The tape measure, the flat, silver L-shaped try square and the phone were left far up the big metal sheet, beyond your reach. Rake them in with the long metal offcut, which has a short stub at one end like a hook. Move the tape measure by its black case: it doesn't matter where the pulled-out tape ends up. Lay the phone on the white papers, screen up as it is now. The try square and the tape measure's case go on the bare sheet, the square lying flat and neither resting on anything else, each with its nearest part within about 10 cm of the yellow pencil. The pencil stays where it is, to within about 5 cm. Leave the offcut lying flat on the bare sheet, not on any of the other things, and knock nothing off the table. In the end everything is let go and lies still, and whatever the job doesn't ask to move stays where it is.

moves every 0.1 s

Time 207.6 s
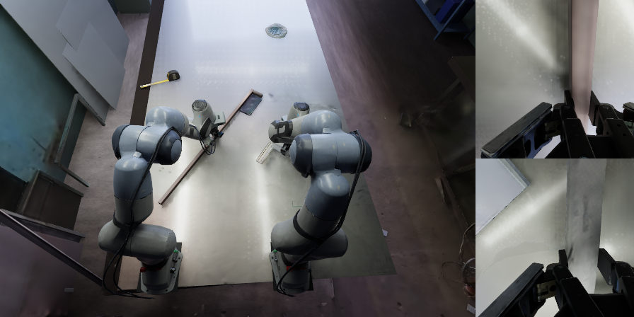C560 R568794429499600496450496414038e567652343 L472799457513597520418499558020e430668357

R500521482504492499490 L508494440491511506490
R499518490504495499490 L506494442491511506490
R498514496504496499490 L505494444491511506490
R498510498504497499490 L504495446491511506490
R498504499504497499490 L502495454492509505490
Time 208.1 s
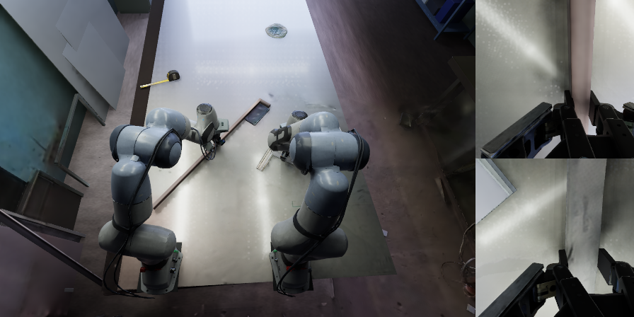C560 R568802425499600497453497412038e567654345 L474799444509599512425499566020e432663352

R498500499504497499490 L502495458493508505490
R498497499504497499490 L501494461493507505490
R498497499503498499490 L501494462493507505490
R498498498503498500490 L501494463493506505490
R498498498503498500490 L500494465494506504490
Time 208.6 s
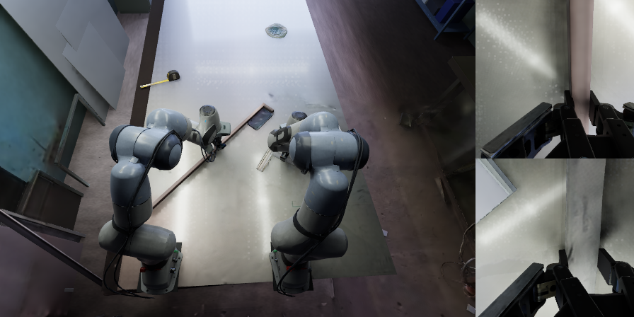C560 R568803426499600497454497412038e567654346 L475799438507599508428499570020e432662350

R498499498503498500490 L500494465494506504490
R498499498503498500490 L499494466494506504490
R498500498503498500490 L499494465494506504490
R498500498503498500490 L499494469495505504490
R498499498503498500490 L499494472495504503490
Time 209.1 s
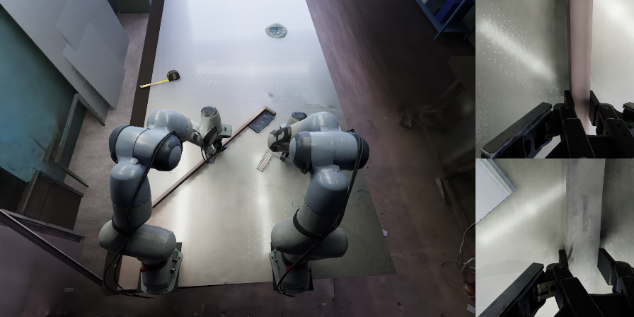C560 R568803426499600497454497411038e567654346 L475799435505600506430499571020e433661349

R498499498503498500490 L499494474495504503490
R498499498503498499490 L498494475496503503490
R498498498503498499490 L498494476496503503490
R498498497 L498494476496503503490
R498497496 L499494479497503502490
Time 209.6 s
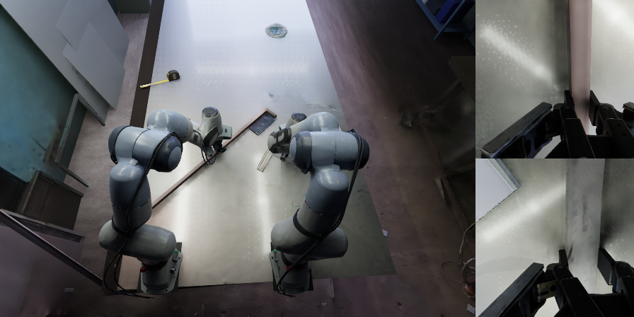C560 R568803426500600500455500410038e567654346 L475799431503600504431500573020e433660348

R498497495 L499494486498502501490
R498497495 L499496493
R499497495
R499497495 L500501503
R500497496 L501502504
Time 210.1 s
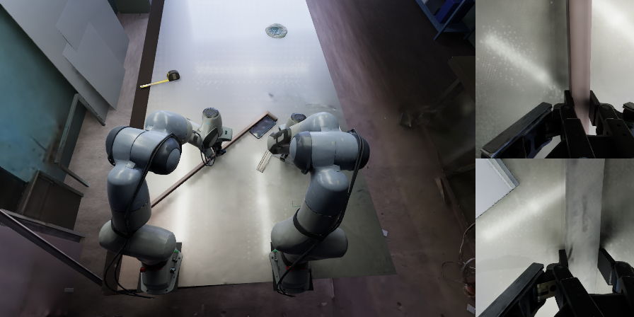C560 R567803426500600500456500410038e567654346 L475797427502600502433500574020e433657345

R500497496 L501502504
R500497497 L501502504
R500497499 L501502504
R501497500 L501502504
R501497502 L502502504
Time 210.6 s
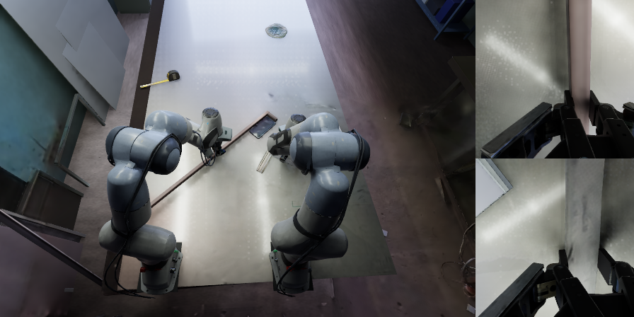C560 R567803425500600500455500411038e567654345 L474797427502600502433500574020e433657345

R501497502 L502502504
R501497502 L503502504
R501498502 L503502504
R501498502 L504502503
R501498502 L504502503
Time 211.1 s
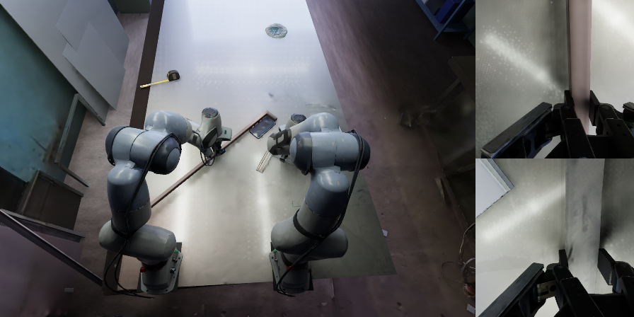C560 R567803425500600500455500411038e567653345 L474797428502600502433500574020e433657346

L504502502
L503501501
hold
hold
hold
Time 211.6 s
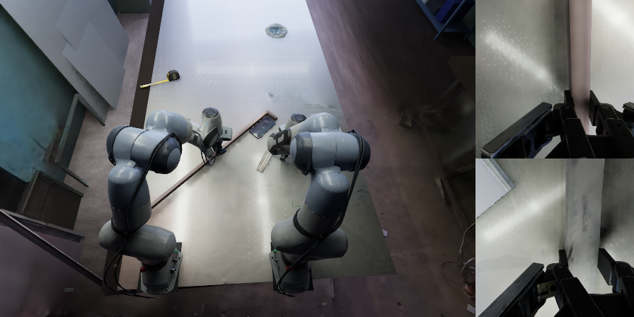C560 R567802425500600500455500411038e567653345 L475798428503600502432500574020e433658346

hold
hold
hold
hold
hold
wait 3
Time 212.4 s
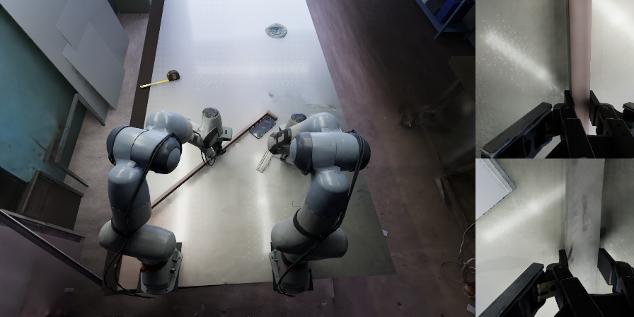C560 R567802425500600500455500411038e567653345 L475798428503600502432500574020e433658346

R499501500500500500540 L500496508502500498490
R499502500500500500540 L501493516505499495490
R499501500500500500540 L492491522506496495490
R499502500500500500540 L482492525505493495490
R499487499500500500531 L474493523504490497490
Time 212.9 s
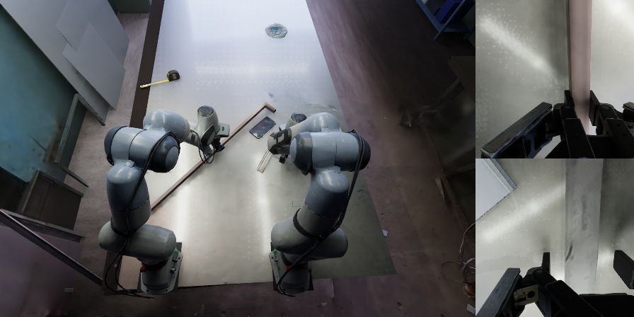C560 R568802425500600500455500411076e567653344 L473796435508599508429500571020e431658347

R499472499500500500519 L471494521503489498490
R499466499500500500506 L477495517502491499490
R497457502500504501500 L477495516501490499490
R494453505500508501500 L477495517501489499490
R492460505500509501500 L480496515501490500490
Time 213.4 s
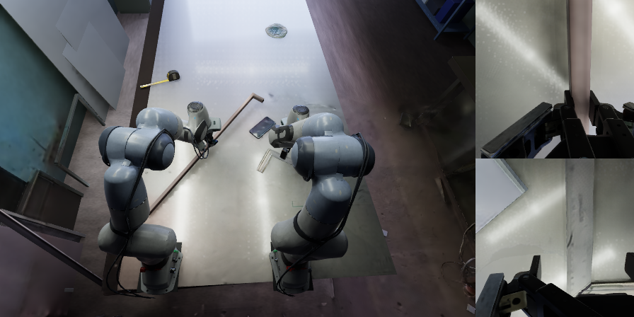C560 R568789427501600499452500412088e566649338 L464794441509599511422500563020e428658347

R487472511500514501500 L476496517502488500490
R483484516500519502500 L473496520502486500490
R480496521500523502500 L469496522503484499490
R480504525500525502500 L466496525503483499490
R480511528500526502500 L465498525504483499490
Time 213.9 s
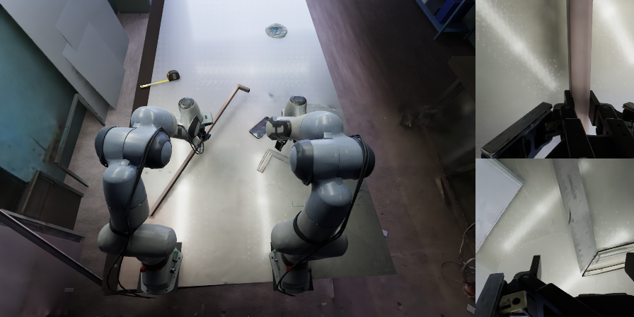C560 R563781433502600501431502428088e565648336 L453792448508599515414499551020e425658348

R481516530499527502500 L466499526504483499490
R481519532499527502500 L468500526505484499490
R481519533499527502500 L469501526505484499490
R481519533499527502500 L469502526506484499490
R481518533499526502500 L469502527506484499490
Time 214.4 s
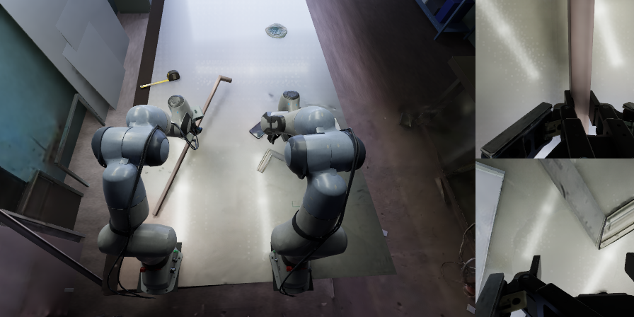C560 R558783442502600501411502455088e562652343 L440790457506597522406498535020e423659349

R480517533499526503500 L469502527506484499490
R480517533499527503500 L469502527507484499490
R479517533499527503500 L469502527507484499490
R478518533499527503500 L469502526507484499490
R477518533500527504500 L469502526507484499490
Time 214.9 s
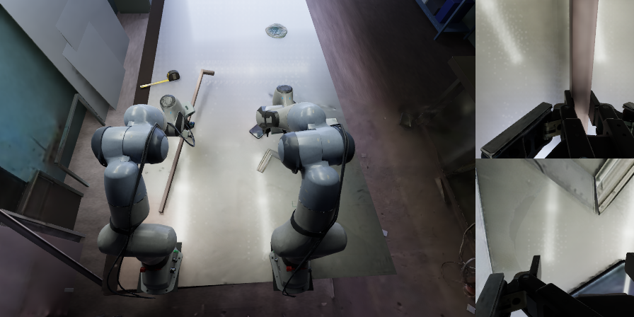C560 R554785451503600500401503484088e559657350 L429790464503595530402497520020e421661352

R476519533500527504500 L469501527507484499490
R477519532500528504500 L469501527507484499490
R477519532499528504500 L469501528507484499490
R477518532499527504500 L469501528507484500490
R477518533499527504500 L469501528507485500490
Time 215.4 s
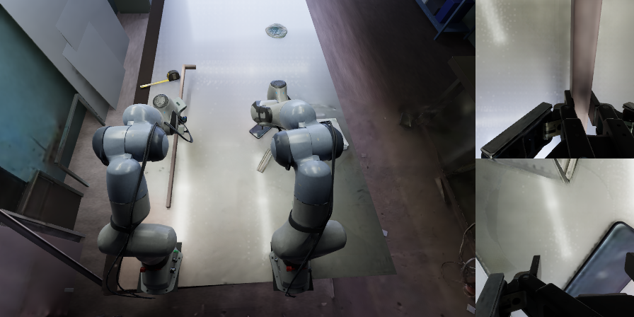C560 R548787462503600500403503522088e555664357 L416789473498592538400497501020e420665355

R477519533500527504500 L469501528508485500490
R477519533500526503500 L471501528508485500490
R481518525500519503500 L480502522506488500490
R482518523499517504500 L483502520505490500490
R483517521499516504500 L485501519505491500490
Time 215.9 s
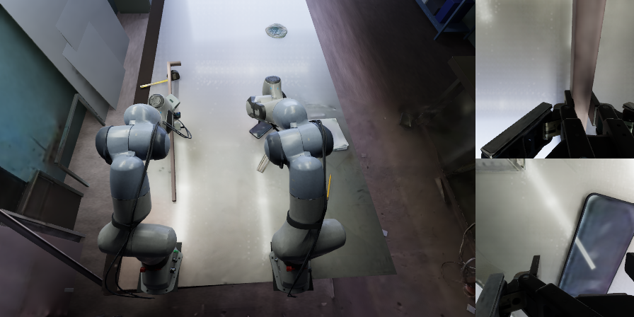C560 R543789470503600500412503548088e551672362 L406789480493590543401498488020e420669358

R485516520499516504500 L485500519505491500490
R486515518500513504500 L486500516505492500490
R485516517500511504500 L489501515504492500490
R485516515500510504500 L491501513504493501490
R486515514499510504500 L492501512503494501490
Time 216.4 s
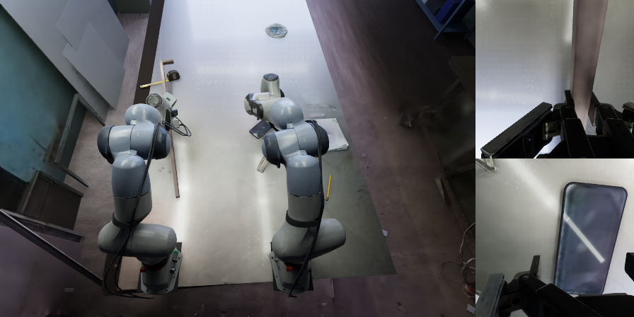C560 R541790475503600500420502561088e549676365 L402789483491588546402500481020e420671360

R486515514499510503500 L492501512503494501490
R486515514499510503500 L492500512503494500490
R486515514500510504500 L492500512503494500490
R487515511500507504500 L494500510503495501490
R489515508500504504500 L496501508503496501490
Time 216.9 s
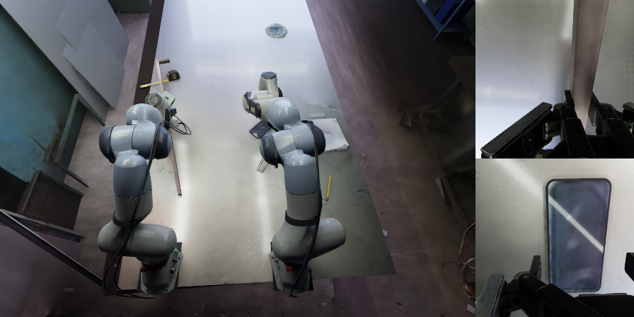C560 R539791478503600500427502568088e548679367 L399789485489588547403500477020e420672361

R491514505499502504500 L498501507502497501490
R491513504499502504500 L499501506502497501490
R492513504499502504500 L499501506502497501490
R491513504500501504500 L499501506502497501490
R493512504500501503500 L499501506
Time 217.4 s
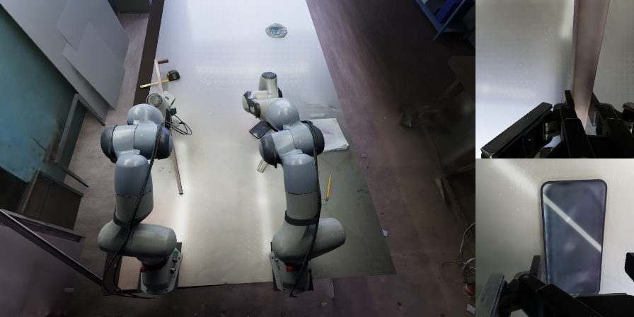C560 R538792478502600500428501570088e548681368 L399789486488587548403500476020e421673361

R495509503 L499501504
R497505503 L499501502
R499501503
R501498502
R501497501
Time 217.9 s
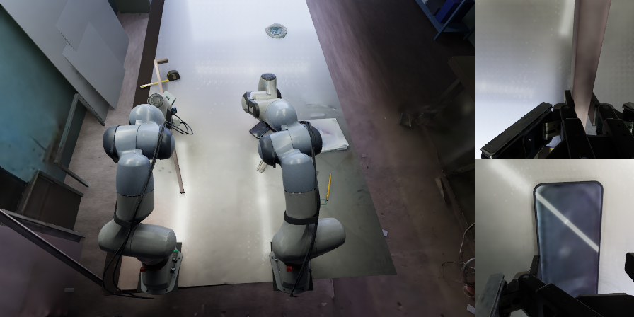C560 R537795479500600500429501570088e547683369 L399789487487587548403500474020e422674362

R501498500
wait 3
R500499498
R500499498
R500500497
R503505494
R507510492
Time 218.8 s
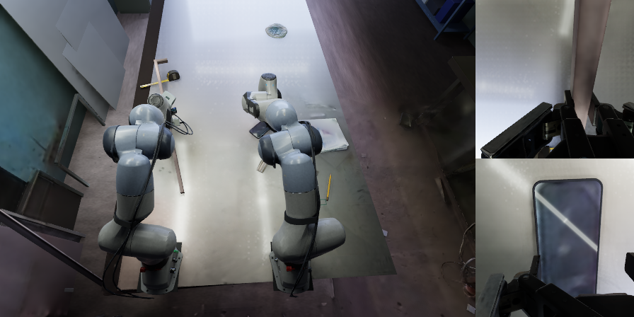C560 R537795480500600500428500570088e547683369 L399789487487587548403500474020e422674362

R507514491
R507516492
R504515494
R502513496
R501510498
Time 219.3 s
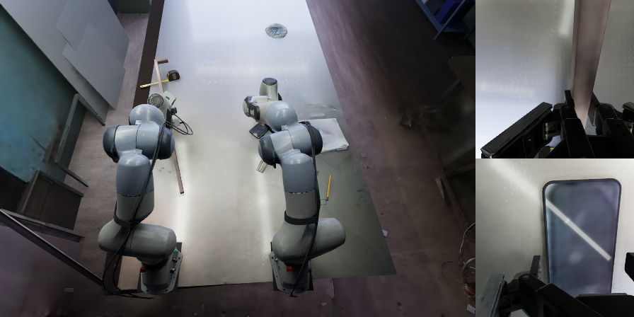C560 R539800477501600500428500570088e547683369 L399789487487587548403500475020e422674362

R500510500
R499510501
R499511501
R499512501
R499513501
